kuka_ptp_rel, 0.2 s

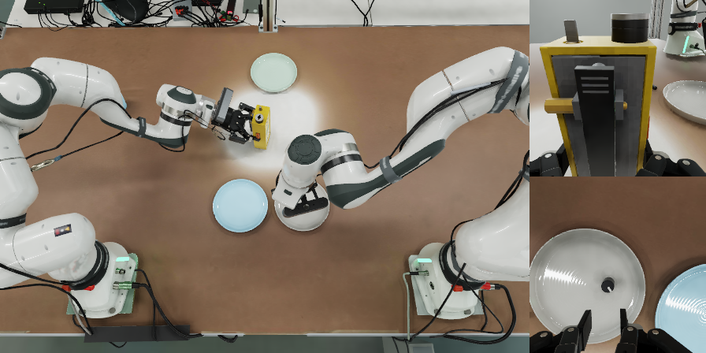R joints -9 40 75 -132 -55 129 -91, 203 -61 101, 0 0 -100, -28 96 0, 34. L joints 21 66 -57 -113 -51 151 139, 452 39 76, -22 -92 -32, -97 23 -2, 71. Camera -91 17 1055, 35 1 -94, 0 -100 -1

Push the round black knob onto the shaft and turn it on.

R: PTP_REL {A1 0.57, A2 -0.60, A3 -0.41, A4 -0.42, A5 0.16, A6 0.65, A7 2.64}
R: GRIP(40.0)
L: PTP_REL {A1 -0.06, A2 -0.02, A3 0.09, A4 0.09, A5 0.03, A6 -0.21, A7 -0.29}
L: GRIP(31.2)
